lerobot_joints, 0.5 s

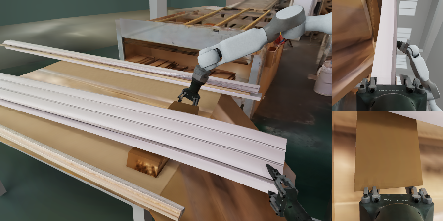R joints 15 82 -88 40 35 -14 -41, 714 -57 33, 31 22 -92, 94 6 33, 59. L joints 127 -19 -25 -96 -118 18 63, 264 264 125, 62 -78 -4, 6 0 100, 53. Camera 261 825 626, 46 -73 -51, -85 -53 0
{"right_j1.pos": 14.9, "right_j2.pos": 81.7, "right_j3.pos": -87.6, "right_j4.pos": 40.1, "right_j5.pos": 35.3, "right_j6.pos": -14.4, "right_j7.pos": -41.4, "right_grip.pos": 58, "left_j1.pos": 127.5, "left_j2.pos": -19.0, "left_j3.pos": -24.9, "left_j4.pos": -95.6, "left_j5.pos": -117.8, "left_j6.pos": 18.0, "left_j7.pos": 63.5, "left_grip.pos": 52}

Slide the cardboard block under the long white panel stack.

{"right_j1.pos": 12.6, "right_j2.pos": 86.1, "right_j3.pos": -82.2, "right_j4.pos": 37.1, "right_j5.pos": 30.8, "right_j6.pos": -17.2, "right_j7.pos": -43.0, "right_grip.pos": 58, "left_j1.pos": 127.4, "left_j2.pos": -19.2, "left_j3.pos": -25.6, "left_j4.pos": -96.5, "left_j5.pos": -118.4, "left_j6.pos": 17.8, "left_j7.pos": 64.6, "left_grip.pos": 34}
